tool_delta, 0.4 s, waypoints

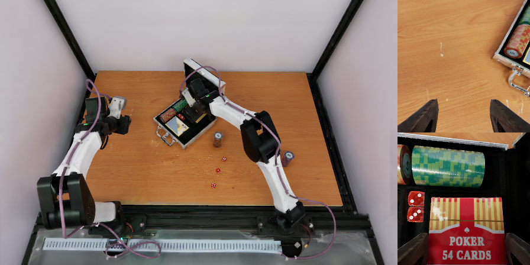R -29 896 664, -27 84 48, 70 -17 69, 65. L -302 799 546, 15 72 68, 97 2 -23, 46. Camera 952, -1 85 52, 100 1 0

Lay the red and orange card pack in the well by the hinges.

R509488509504508505490 L500500500500500500499
